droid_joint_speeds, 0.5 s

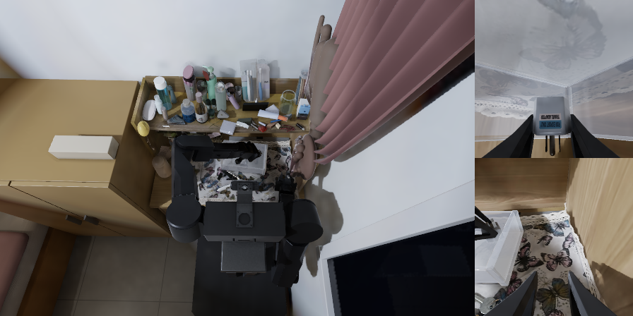R joints 24 -3 -3 -129 3 -2 36, 317 -221 137, 92 -10 -37, -10 -99 0, 30. L joints 72 -12 -111 77 -99 -8 21, 481 -89 66, 29 -59 -75, 89 46 -1, 35. Camera -193 27 1303, 46 0 -89, 2 -100 1

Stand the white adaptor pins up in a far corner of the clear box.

[0.00, 0.00, 0.00, 0.00, 0.00, 0.00, 0.00, 0.70, -0.07, 0.06, -0.04, -0.14, -0.04, 0.06, -0.07, 0.78]
